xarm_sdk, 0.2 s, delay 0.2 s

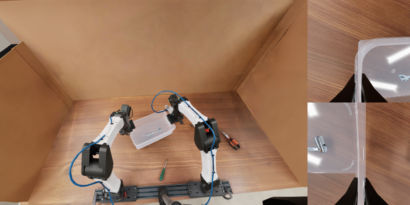R 400 -107 91, 1 15 -99, 38 -91 -13, 8. L 347 205 110, 16 2 -99, 38 -92 4, 7. Camera -48 27 900, 63 -1 -78, -5 -100 -3
right.set_servo_cartesian([400.2, -106.8, 91.2, -172.4, -3.8, 22.1])
right.set_gripper_position(73)
left.set_servo_cartesian([346.9, 204.5, 109.8, 177.6, -9.2, 23.0])
left.set_gripper_position(63)

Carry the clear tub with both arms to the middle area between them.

right.set_servo_cartesian([399.2, -119.8, 88.5, -175.4, -4.1, 24.4])
right.set_gripper_position(0)
left.set_servo_cartesian([340.7, 192.6, 92.2, 176.8, -8.4, 25.0])
left.set_gripper_position(0)
